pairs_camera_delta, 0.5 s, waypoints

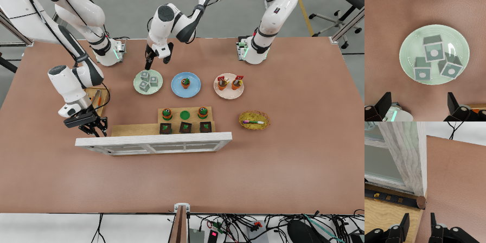R -423 71 814, 19 79 58, -95 29 -9, 36. L -204 -348 935, -40 25 88, -16 93 -34, 86. Camera 935, -2 -33 -94

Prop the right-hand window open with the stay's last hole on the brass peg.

R: position x=+10 y=+40 z=+17 rotation rx=-0.6 ry=+0.0 rz=-1.9 grip=-1 | L: position x=+0 y=+0 z=+0 rotation rx=+0.0 ry=+0.1 rz=+0.0
